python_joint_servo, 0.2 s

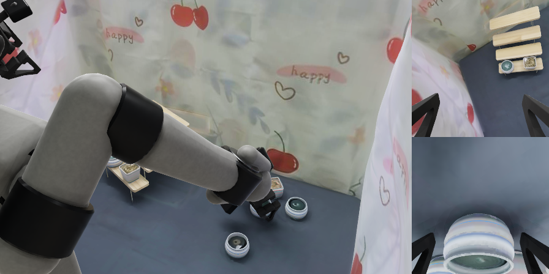R joints -41 25 -54 -52 -67 -22 -48, 535 -241 19, 22 -17 -96, 60 80 -1, 89. L joints -152 100 -117 -134 89 56 7, 272 257 492, 76 2 -65, -31 -86 -39, 89. Camera -208 -458 818, 71 39 -58, 48 -88 0
right.servo_j([-0.722, 0.443, -0.938, -0.908, -1.164, -0.376, -0.838])
right.gripper.move(0.089)
left.servo_j([-2.658, 1.752, -2.040, -2.347, 1.557, 0.982, 0.125])
left.gripper.move(0.089)

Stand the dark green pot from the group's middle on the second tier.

right.servo_j([-0.724, 0.448, -0.940, -0.917, -1.160, -0.373, -0.836])
right.gripper.move(0.090)
left.gripper.move(0.090)
